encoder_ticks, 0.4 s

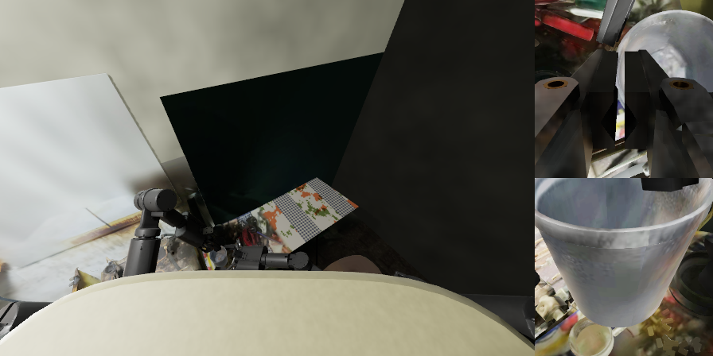R joints -77 99 44 -48 87 30 -95, 384 189 132, 18 88 -44, 97 -22 -5, 78. L joints -97 -112 101 -109 -3 116 62, 416 204 174, 0 -39 -92, -98 -20 9, 3. Torso joints 394. Base. Camera 115 -1 899, 68 0 -73, 0 -100 0
1168,3176,2546,1497,3032,2387,965,78,940,772,3201,804,2015,3364,2754,3,394,0,0,2048

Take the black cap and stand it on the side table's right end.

1178,3209,2567,1551,3041,2393,942,73,940,772,3201,804,2015,3364,2754,0,394,0,0,2048
